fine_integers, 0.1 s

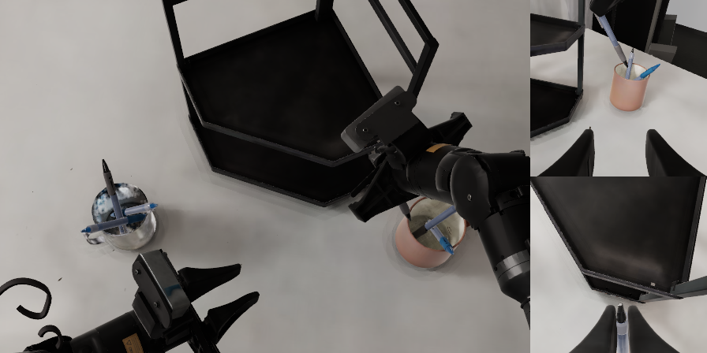R 348 -132 231, 44 34 -83, 74 -67 12, 10. L 182 20 192, 58 -78 -25, -77 -62 13, 37. Camera 3 -32 980, 38 5 -92, 12 -99 0
34842,-13198,23099,-26216,-12197,-8545,957,18191,1985,19194,19276,-8093,13879,3669

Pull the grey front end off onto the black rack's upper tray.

32063,-11357,24899,-25440,-10818,-9072,0,18192,1987,19192,19277,-8092,13878,3612
